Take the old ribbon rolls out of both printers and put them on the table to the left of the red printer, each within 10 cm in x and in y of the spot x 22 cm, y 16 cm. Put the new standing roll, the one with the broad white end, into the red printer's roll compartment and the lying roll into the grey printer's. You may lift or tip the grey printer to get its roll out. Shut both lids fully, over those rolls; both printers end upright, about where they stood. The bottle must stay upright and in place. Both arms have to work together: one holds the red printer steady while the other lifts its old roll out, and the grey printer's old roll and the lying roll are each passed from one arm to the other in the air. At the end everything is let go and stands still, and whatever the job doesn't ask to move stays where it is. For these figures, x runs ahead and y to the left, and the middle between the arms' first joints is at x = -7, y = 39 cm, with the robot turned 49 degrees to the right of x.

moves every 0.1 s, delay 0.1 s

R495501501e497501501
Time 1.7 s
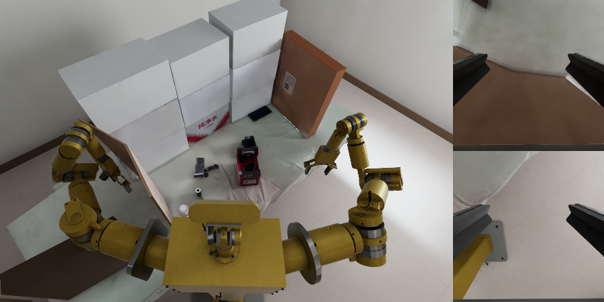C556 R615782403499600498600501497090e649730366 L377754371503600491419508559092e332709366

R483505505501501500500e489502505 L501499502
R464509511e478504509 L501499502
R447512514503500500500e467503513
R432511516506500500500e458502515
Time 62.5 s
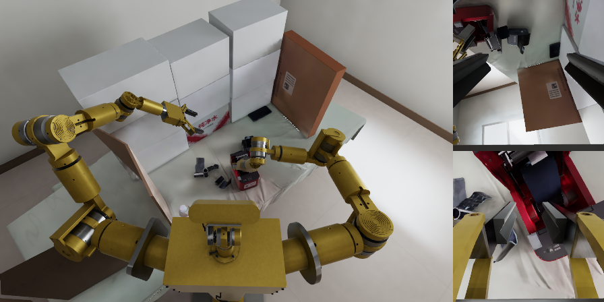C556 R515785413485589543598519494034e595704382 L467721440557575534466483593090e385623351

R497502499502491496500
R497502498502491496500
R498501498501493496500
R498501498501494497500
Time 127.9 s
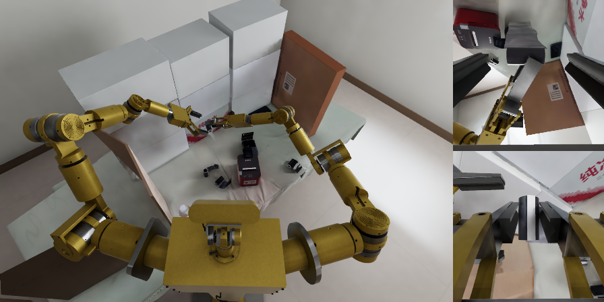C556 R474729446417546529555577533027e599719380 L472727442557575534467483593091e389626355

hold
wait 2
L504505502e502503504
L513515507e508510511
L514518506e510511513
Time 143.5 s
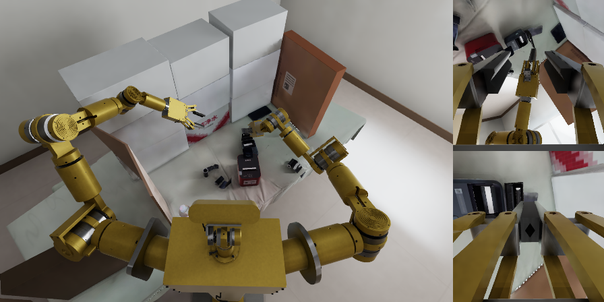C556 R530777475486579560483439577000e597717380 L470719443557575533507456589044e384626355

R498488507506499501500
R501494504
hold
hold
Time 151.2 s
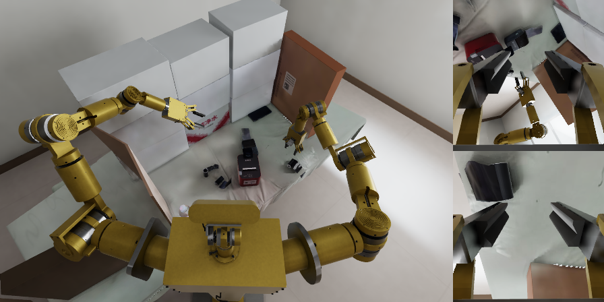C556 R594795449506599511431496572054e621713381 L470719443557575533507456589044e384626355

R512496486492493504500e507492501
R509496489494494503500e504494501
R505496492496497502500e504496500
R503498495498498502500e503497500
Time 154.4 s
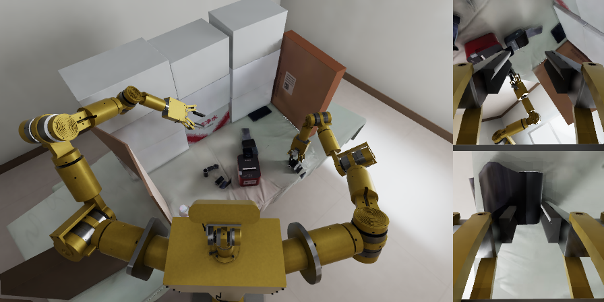C556 R599813440500600499425501566028e624719379 L470719443557575533507456589044e384626355

R500500500500500500504
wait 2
R500479501e502491503
R500441501e503472508
R500432503e503467508
R501464505e501482504
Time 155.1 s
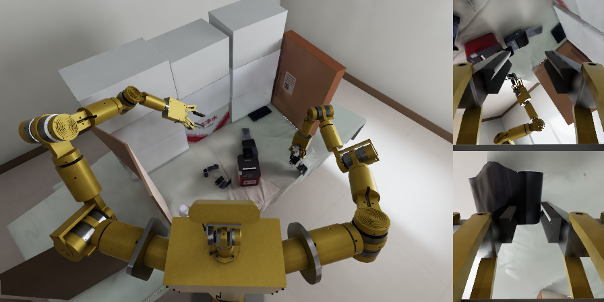C556 R598799440500600499424501565028e624715380 L470719443557575533507456589044e384626355

R501491504
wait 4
Le500500500
L500502498497497499500e502499499
L501504496494493498500e504499499
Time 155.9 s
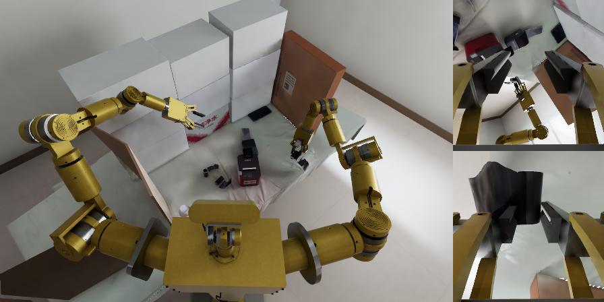C556 R598792442499600500424499565028e625710381 L470720443557576533506457590044e384626355

L502505496493491498500e506498498
L502506494491489497500e509497497
L502507493489487496500e510497496
L502508492488485496500e512497496
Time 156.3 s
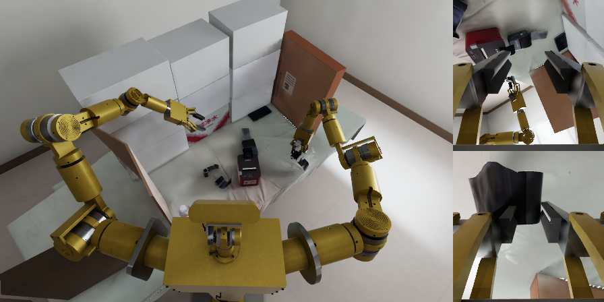C556 R598792442499600500424499565028e625710381 L470722440555577531489470595044e387625354

L502509491487482496500e513496495
L501510491486481495500e514496494
L501510491486481495500e514497495
L500510491485479496500e515497494
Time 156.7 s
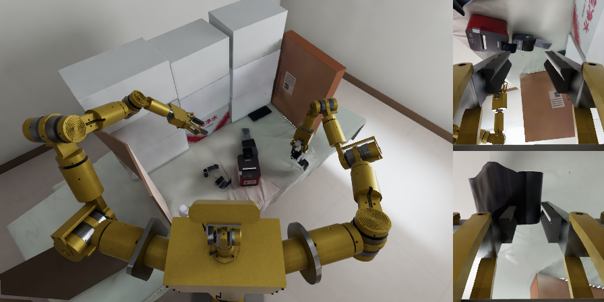C556 R598792442499600500424499565028e625710381 L471726437553580530460492591044e392624352

L500510491486478496500e515497494
L500510492487479496500e515498494
L500509492487479495500e515498494
L498509493487479495500e514499494
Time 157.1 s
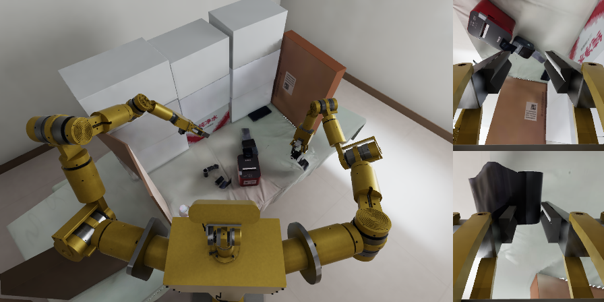C556 R598792442499600500424499565028e625710381 L471731433549583528432515572044e398623350

L498509494488481496500e513499495
L498508495490482497500e512499495
L498506495491483497500e511499494
L498505496492486497500e510499495
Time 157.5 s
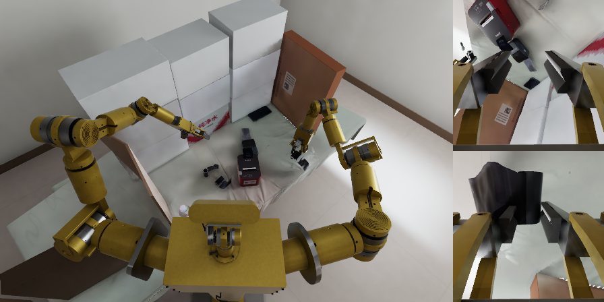C556 R598792442499600500424499565028e625710381 L470734430546584528416531544044e404622348

L498504497494489498500e508500497
L499504498496492499500e505500497
L500502499498496500500e503500498
Le501500499
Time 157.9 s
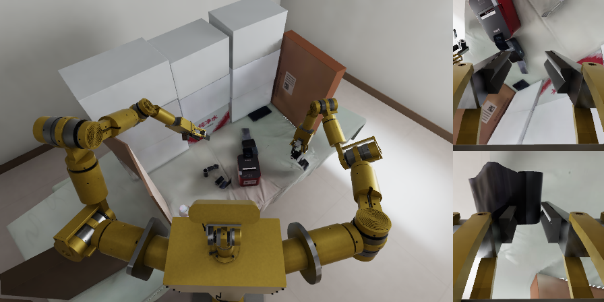C556 R598792442499600500424499565028e625710381 L470736429544586527411537527044e406622346

hold
hold
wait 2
R496501502500500501500e498499501
R484503509503501503500e497502500
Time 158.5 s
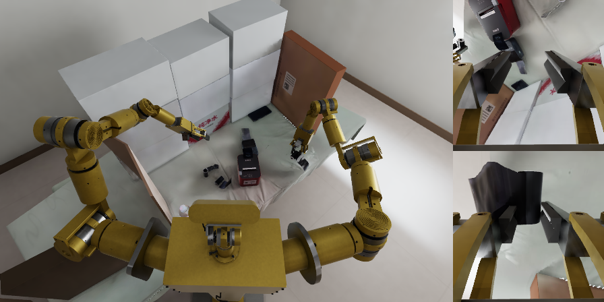C556 R598792441499600500425500566028e625711381 L470736429544586527411537527044e407622346

R467505517507503506500e497507499
R451506522509504510500e496510498
R437506523510505513500e495514497
R423502521510507517500e494516497
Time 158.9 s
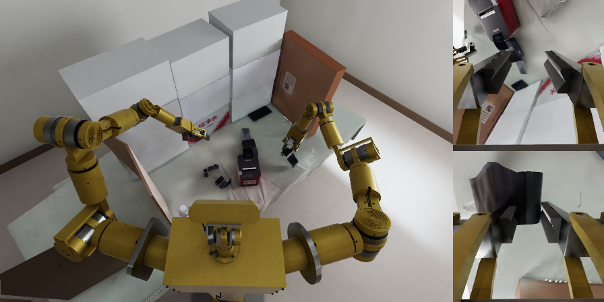C556 R582794450488599512430483569028e624714381 L470736429544586527411537527044e407622346

R409496515509508521500e493518496
R402490505506508524500e493519495
R397482495503508527500e492520494
R398474486499509529500e493521493
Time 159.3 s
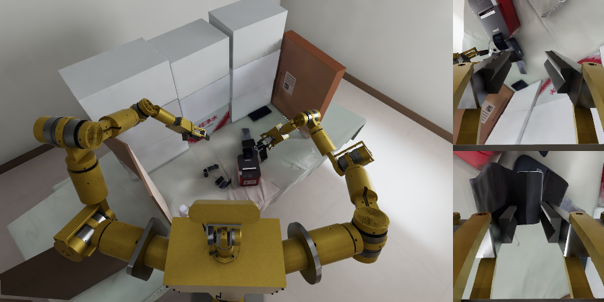C556 R542789457458587528452453574028e622721379 L470736429544586527411537527044e407622346

R402467476496508530500e493520492
R411462469492508530500e494520492
R422459466489507529500e494518492
R435459466488505526500e495517492
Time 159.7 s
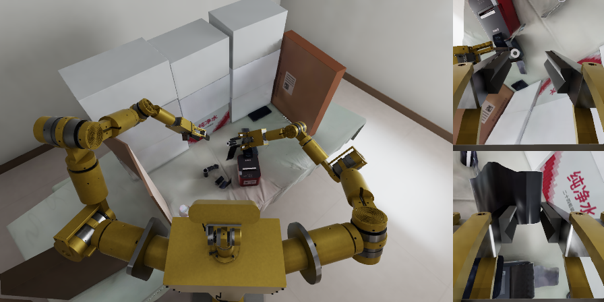C556 R501773449427562531489445583028e619729375 L470736429544586527411537527044e407622346

R449461468488505523500e496515492
R462467472489504519500e498512493
R475477479491502514500e498509495
R487488488495501507500e498505497
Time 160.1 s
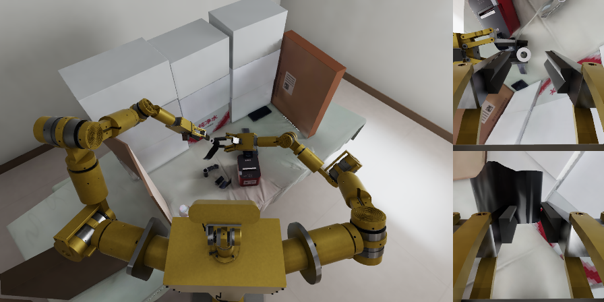C556 R481756437413540528511460591028e618735373 L470736429544586527411537527044e407622346

R495496495e499501499
R498499498
hold
hold
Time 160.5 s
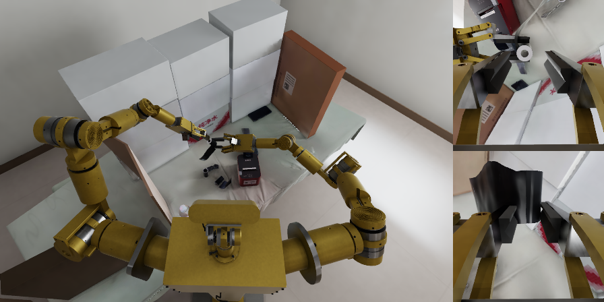C556 R478754435411537528513463592028e617736372 L470736429544586527411537527044e407623347

hold
L507511505e503506508
L522533512e512519523
L525541510e515523526
L512525501e509513513
L502508498
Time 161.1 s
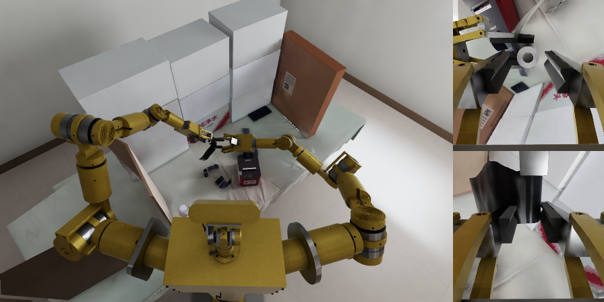C556 R478754435411537528513463592028e617736372 L477746433543586528411537526044e411628353

hold
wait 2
L500500500501500499494
L500500500501500499494
L501500499499500500489
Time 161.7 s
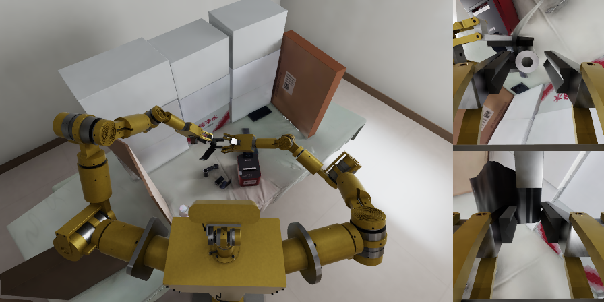C556 R478754435411537528513463592028e617736372 L477748432544586528411536527041e411629354

L500500501500500500489
L499500501501500500489
L500500499500500500489
L501500500500500500489
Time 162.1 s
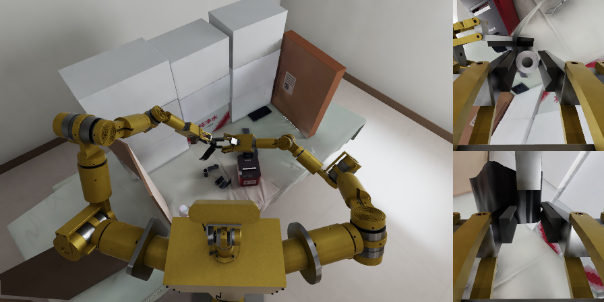C556 R478754435411537528513463592028e617736372 L477748432544586528411537527026e411629354

L500500500500500500489
L500500500500500500494
L500500500500500500494
L500500500500500500494
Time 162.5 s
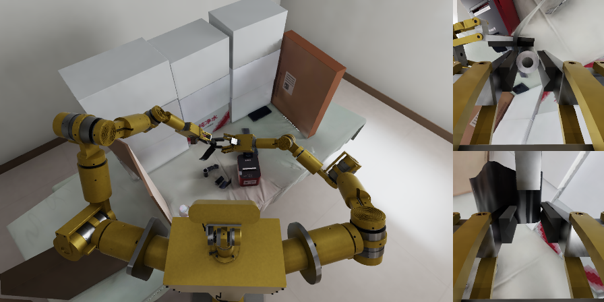C556 R478754435411537528513463592028e617736372 L477748432544586528411537527025e411629354

L500500500500500500504
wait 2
R500500500499500500518
R500500500500500500518
R500499501500500500513
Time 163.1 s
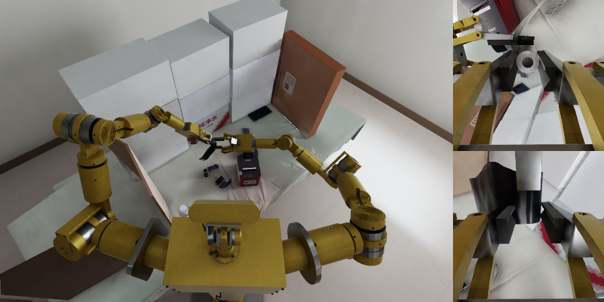C556 R478754435411537528513463592036e617736372 L477748432544586528411537527025e411629354

hold
hold
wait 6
R514494497e515499499
R540482490e542493497
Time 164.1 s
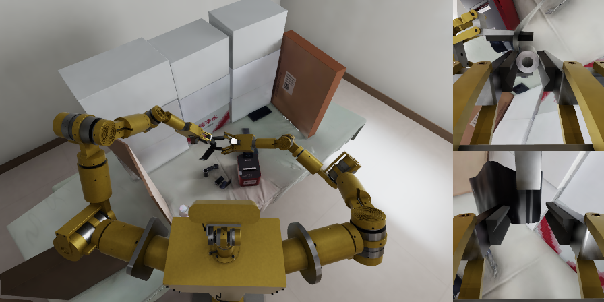C556 R479754434411537527513464592043e619735372 L477748432544586528411537527025e411629354

R547483490e548490496
R527494497e526494497
R509501501
hold
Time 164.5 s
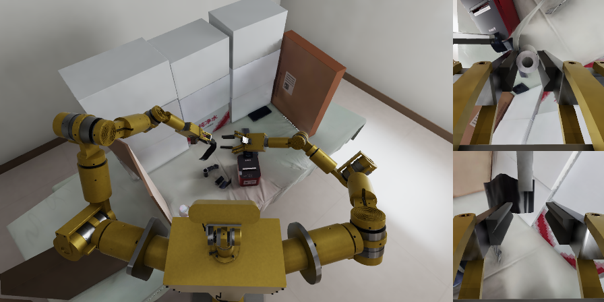C556 R491748431411536528514463592043e631733371 L477748432544586528411537527025e411629354

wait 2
Le500500500
L500501499499499500500e500500500
L499503498498497500500e501501500
L499504497497496499500e502501500
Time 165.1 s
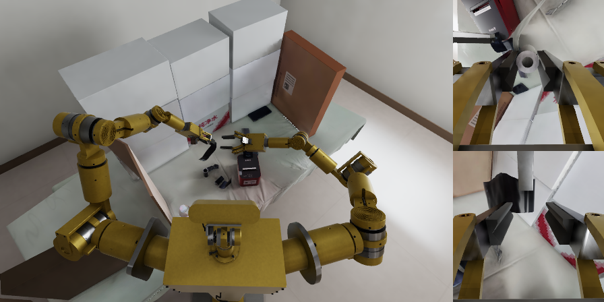C556 R491748431411536528514463592043e631733371 L477748432544586528411537525025e411629354

L500505496496494499500e502501501
L499507495495493500500e502501500
L499508493495493499500e503501501
L498510493494491499500e503501500
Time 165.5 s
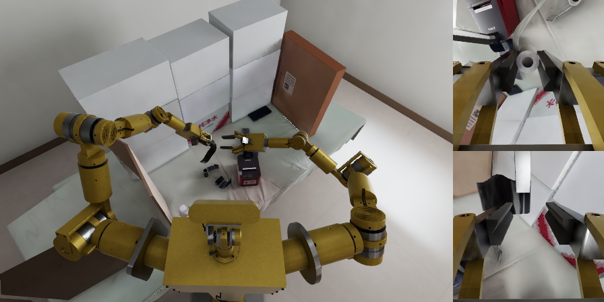C556 R491748431411536528514463592043e631733371 L477749431542587527409540515025e411629354

L498511491493489499500e504502500
L498511491493489499500e504502500
L498512490492488499500e504502501
L497513490492487500500e504502501
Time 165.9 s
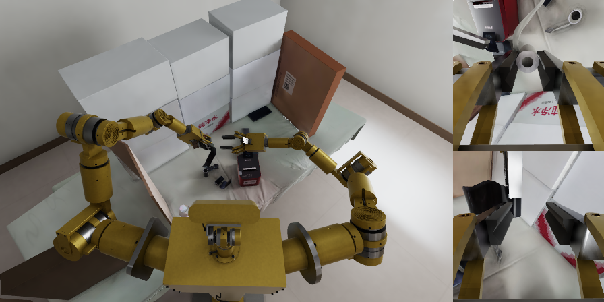C556 R491748431411536528514463592043e631733371 L476754427540588525410542494025e413630354

L497514488492486500500e505502500
L497514488492485499500e505502500
L496514487491484499500e505503500
L496514487491484500500e505503501
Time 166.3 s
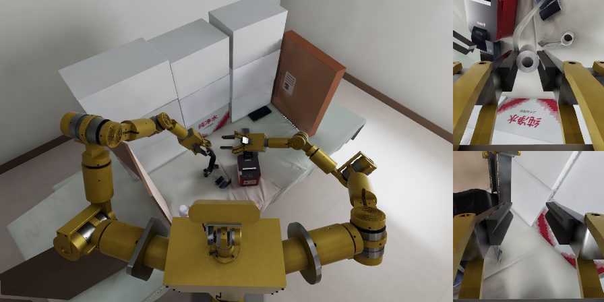C556 R491748431411536528514463592043e631733371 L474759423536591522415541468025e415631354

L496515487492484500500e505503501
L496515487492483500500e506503500
L495515485491482500500e506503500
L495515486492482501500e506503501
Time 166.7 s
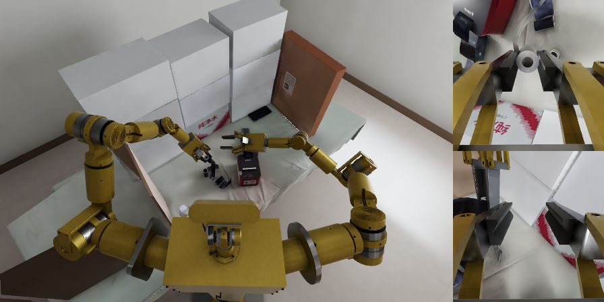C556 R491748431411536528514463592043e631733371 L473765417531593518427536441025e417632354

L494515486492481501500e506504501
L495515485492482500500e506504501
L494515485492481501500e506504500
L493514486493481501500e506504500
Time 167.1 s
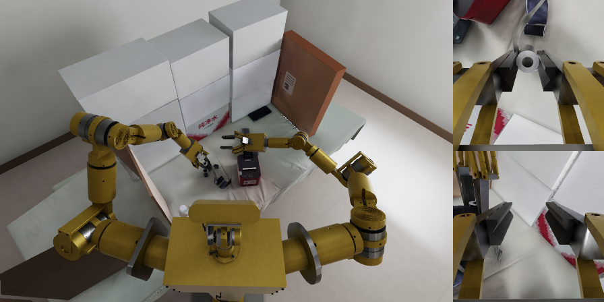C556 R491748431411536528514463592043e631733371 L470772411526596515448526419025e419633355

L494513486494482501500e506503500
L494513485493481501500e506504500
L494513486494481502500e506504501
L493513487495481502500e506504501
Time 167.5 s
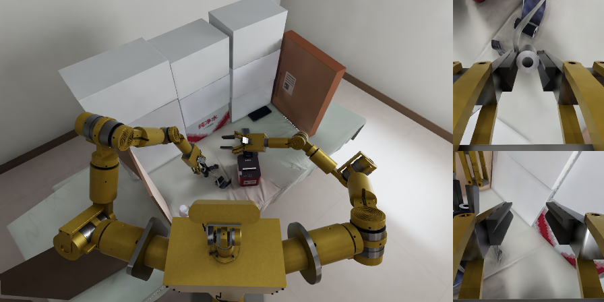C556 R491748431411536528514463592043e631733371 L467777405520597512475517405025e422635354

L494512486495482501500e506504500
L493512486495482502500e506504500
L493511488495483502500e505504501
L494510488496484502500e505504501
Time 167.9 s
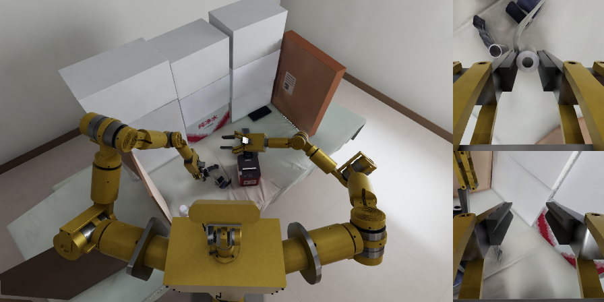C556 R491748431411536528514463592043e631733371 L464782400515598510504509400025e424636354

L493510489497484502500e505503500
L494509489497485501500e505503500
L494509489497485501500e504503500
L494508490497486502500e504503500
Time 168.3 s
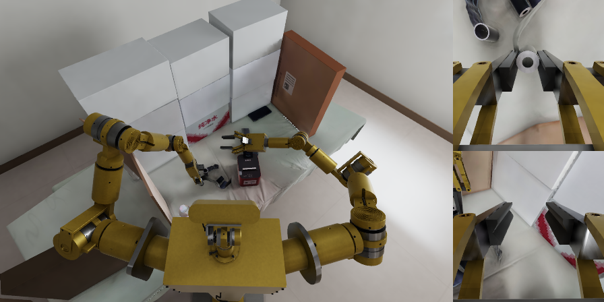C556 R491748431411536528514463592043e631733371 L462786395511599508528504404025e426637354

L495507491497488502500e504503500
L495507492498489502500e503503500
L495506493499489502500e503502500
L496505493499491501500e503502500
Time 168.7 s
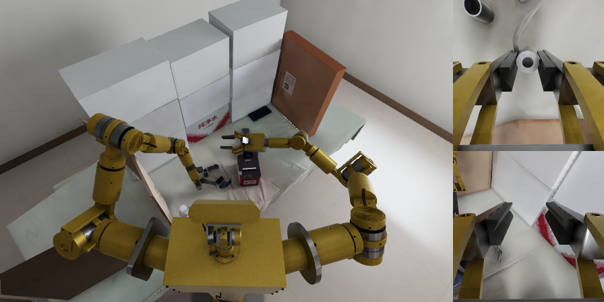C556 R491748431411536528514463592043e631733371 L459789392507600506546502411025e427639354

L497504494499493501500e502502500
L497504495499493501500e502502500
L498503496499495501500e502502500
L498502497499496501500e501501500
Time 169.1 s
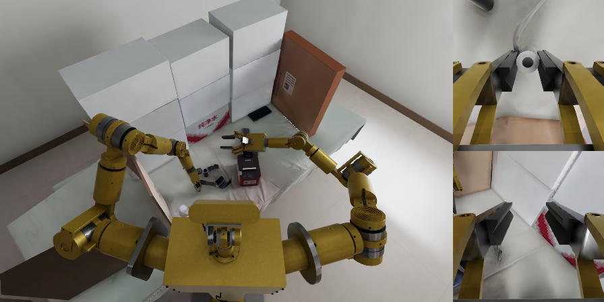C556 R491748431411536528514463592043e631733371 L458791390505600505556502417025e428639354

L499502498e501500500
L499501500e500500500
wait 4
L501514500e502509508
L501540500e507528521
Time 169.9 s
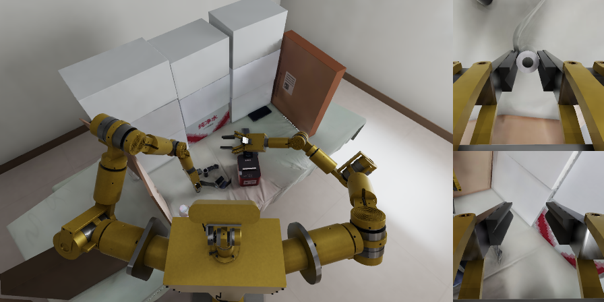C556 R491748431411536528514463592043e631733371 L458792389504600505558502418025e429641355

L499547497e508532523
L497526493e505518512
L498507496
hold
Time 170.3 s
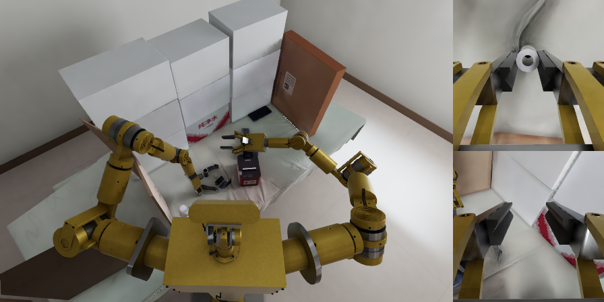C556 R491748431411536528514463592043e631733371 L458804389505600505558501418024e431649361

hold
hold
L500500499500500500520
L500500500500500500520
L500500500500500500514
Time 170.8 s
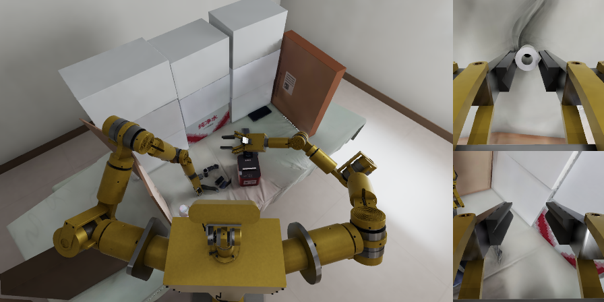C556 R491748431411536528514463592043e631733371 L458805389505600505558501418035e431649361

hold
hold
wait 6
L500486501e498490493
L500460501e493472481
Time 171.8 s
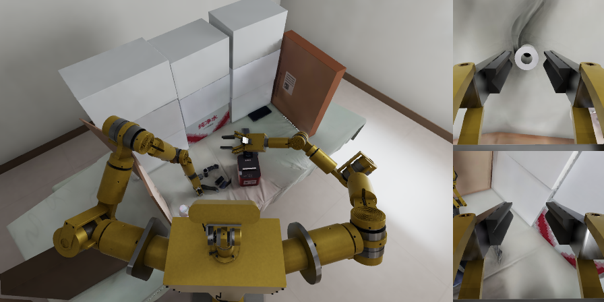C556 R491748431411536528514463592043e631733371 L457804388504600504558501418042e431648360

L500454503e491468477
L501475505e495483487
L501493503
hold
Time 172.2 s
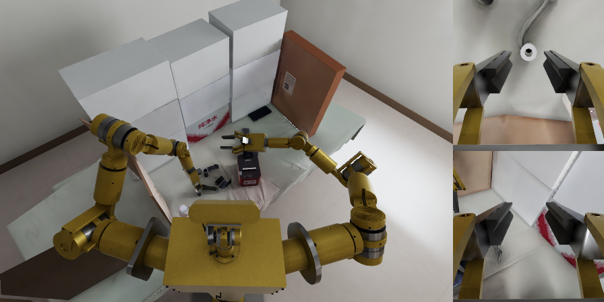C556 R491748431411536528514463592043e631733371 L457791389504600505558502418042e429640355

hold
hold
hold
hold
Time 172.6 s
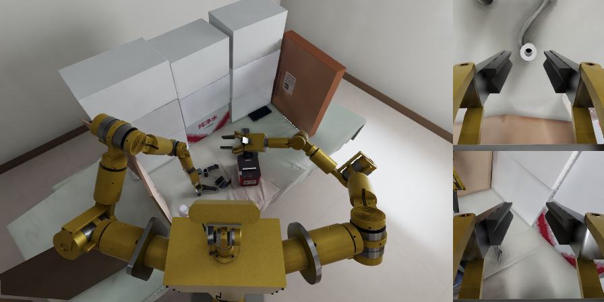C556 R491748431411536528514463592043e631733371 L457791389504600505558502418042e429640355

hold
hold
hold
hold
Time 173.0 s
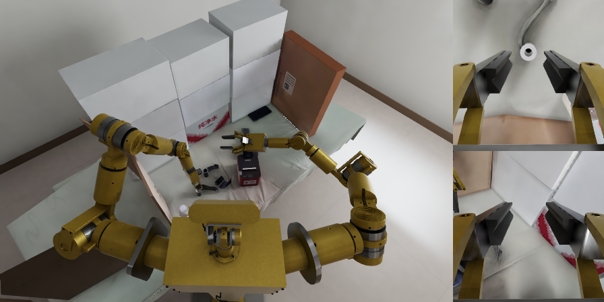C556 R491748431411536528514463592043e631733371 L457791389504600505558501418042e429640355

hold
hold
hold
hold
